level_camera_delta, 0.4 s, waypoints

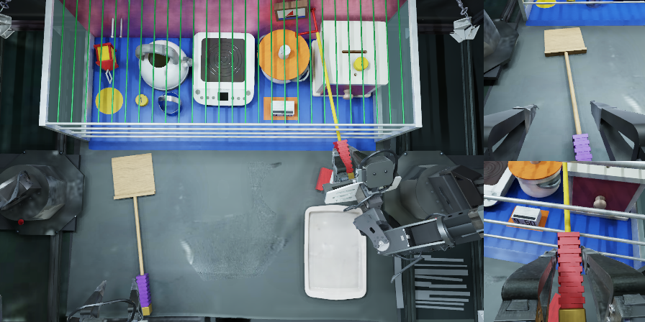R 230 729 89, -19 50 84, 98 2 21, 23. L -248 741 -196, -3 58 81, 100 2 3, 53. Camera 853, 2 100 9, 100 -2 0

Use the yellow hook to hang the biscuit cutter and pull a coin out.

R488496498494500500477 L500500500499500500501
